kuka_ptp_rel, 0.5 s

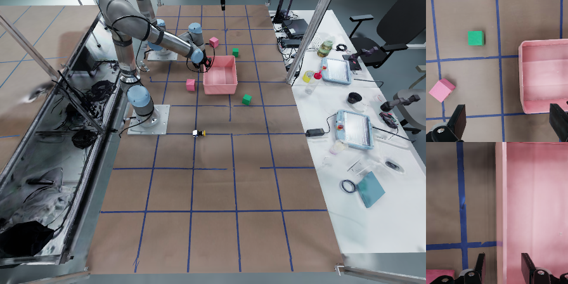R joints 125 -78 119 -137 -95 -56, 362 10 95, 13 0 -99, 99 1 13, 43. L joints -89 -87 -87 -89 89 3, 499 247 406, 11 -2 -99, -3 -100 1, 87. Camera 429 -1117 1012, 0 49 -87, 100 0 0

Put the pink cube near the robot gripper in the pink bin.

R: PTP_REL {A1 -0.16, A2 -6.39, A3 -9.13, A4 16.07, A5 0.17, A6 -0.16}
R: GRIP(46.0)
